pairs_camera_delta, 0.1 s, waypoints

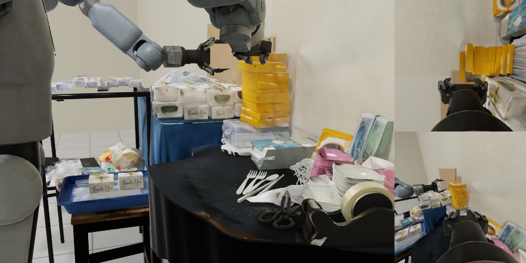R 156 -180 942, 28 16 95, 95 6 -29, 25. L 118 -276 1324, 95 -7 31, 0 97 24, 89. Camera 379, 0 -97 -24

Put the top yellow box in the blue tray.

R: position x=+0 y=+0 z=+0 rotation rx=-0.1 ry=+0.0 rz=-0.1 grip=+1 | L: position x=+0 y=+0 z=+1 rotation rx=+0.2 ry=-0.1 rz=-0.2 grip=+1
